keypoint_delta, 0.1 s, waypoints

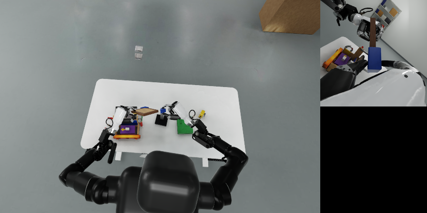R 29 937 390, -99 12 3, -6 -63 77, 22, tips -19 118 200, -20 166 220, -32 110 174, -53 115 167, -72 125 156. L -137 959 387, 94 18 28, -9 -67 73, 13, tips 30 117 189, 33 168 199, 39 126 148, 60 131 142, 82 134 135. Camera 1247, 1 91 41, 100 -1 0

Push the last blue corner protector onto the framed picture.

R490498496499491521501517487i500500500r500500500 L499501498502506493500489512i500500500m500500500r500500500
